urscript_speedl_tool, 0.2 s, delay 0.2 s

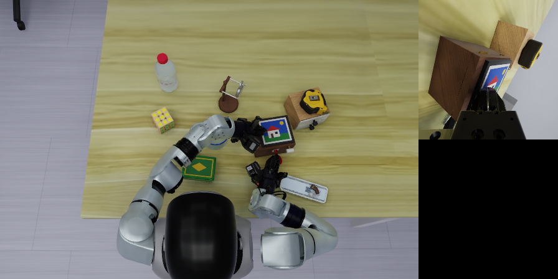R 206 925 288, 33 28 90, -50 86 -9, 12. L 173 888 358, 83 54 17, 42 -79 44, 0. Camera 975, 1 94 35, 100 -2 0

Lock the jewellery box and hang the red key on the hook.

speedl(in_tool([0.001, -0.009, 0.001, 0.04, 0.01, 0.00]), a=5) # right
rq_move(255) # right
speedl(in_tool([0.000, 0.000, 0.000, 0.02, 0.01, 0.00]), a=5) # left
rq_move(255) # left
